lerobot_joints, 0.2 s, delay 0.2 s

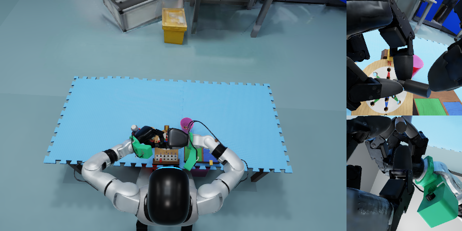R joints -51 -50 53 -6 -40 -35 -21, 254 16 218, 33 48 -81, -34 87 37, 24, tips 6 70 125, 3 104 119, -42 46 51. L joints -51 65 -77 -4 -25 -17 18, 280 40 178, -21 -72 -67, -69 59 -42, 4, tips -3 -84 124, -4 -95 120, -46 -48 60. Camera -132 -2 1105, 52 -1 -85, 1 -100 2
{"right_j1.pos": -50.7, "right_j2.pos": -50.2, "right_j3.pos": 53.3, "right_j4.pos": -5.8, "right_j5.pos": -39.9, "right_j6.pos": -35.4, "right_j7.pos": -20.9, "right_grip.pos": 26, "right_thumb_x.pos": 6.3, "right_thumb_y.pos": 69.8, "right_thumb_z.pos": 125.4, "right_index_x.pos": 3.1, "right_index_y.pos": 103.7, "right_index_z.pos": 118.6, "right_middle_x.pos": -42.2, "right_middle_y.pos": 46.0, "right_middle_z.pos": 50.9, "left_j1.pos": -50.7, "left_j2.pos": 64.9, "left_j3.pos": -77.4, "left_j4.pos": -3.6, "left_j5.pos": -25.0, "left_j6.pos": -16.8, "left_j7.pos": 18.2, "left_grip.pos": 5, "left_thumb_x.pos": -2.8, "left_thumb_y.pos": -84.3, "left_thumb_z.pos": 123.8, "left_index_x.pos": -3.6, "left_index_y.pos": -95.3, "left_index_z.pos": 119.8, "left_middle_x.pos": -46.2, "left_middle_y.pos": -48.0, "left_middle_z.pos": 60.0}

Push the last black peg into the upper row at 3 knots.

{"right_j1.pos": -50.7, "right_j2.pos": -50.2, "right_j3.pos": 53.3, "right_j4.pos": -5.8, "right_j5.pos": -39.9, "right_j6.pos": -35.4, "right_j7.pos": -20.9, "right_grip.pos": 33, "right_thumb_x.pos": 6.3, "right_thumb_y.pos": 69.9, "right_thumb_z.pos": 125.3, "right_index_x.pos": 3.2, "right_index_y.pos": 102.9, "right_index_z.pos": 118.3, "right_middle_x.pos": -42.2, "right_middle_y.pos": 46.0, "right_middle_z.pos": 50.9, "left_j1.pos": -50.7, "left_j2.pos": 65.0, "left_j3.pos": -76.6, "left_j4.pos": -4.1, "left_j5.pos": -25.1, "left_j6.pos": -16.8, "left_j7.pos": 18.6, "left_grip.pos": 0, "left_thumb_x.pos": -2.8, "left_thumb_y.pos": -84.3, "left_thumb_z.pos": 123.8, "left_index_x.pos": -3.6, "left_index_y.pos": -95.5, "left_index_z.pos": 119.9, "left_middle_x.pos": -46.2, "left_middle_y.pos": -48.0, "left_middle_z.pos": 60.0}
